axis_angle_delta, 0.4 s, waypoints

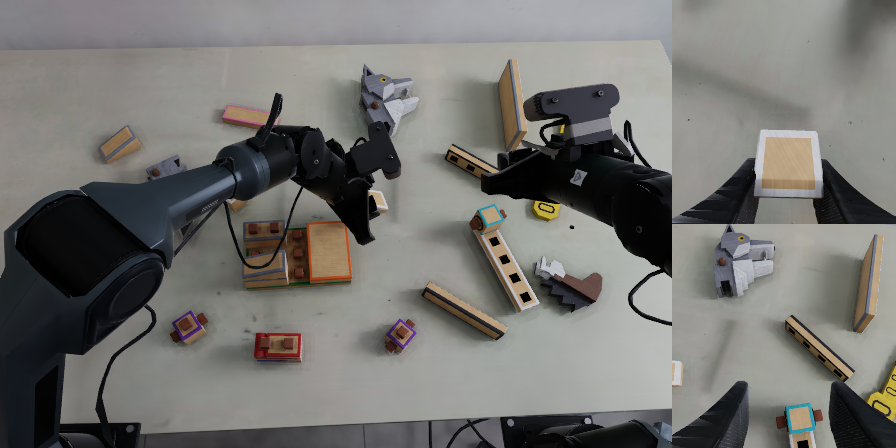R 324 -244 232, 69 12 -72, 17 -99 0, 42. L 357 -70 64, 16 -48 -87, -96 -28 -2, 31. Camera 4 0 717, 44 -3 -90, -2 -100 2

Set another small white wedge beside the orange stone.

right gripper: 4.4
left position: -1.0 -0.4 -2.5; rotation: -0.03 0.41 -0.91 1.6; gripper: 0.0
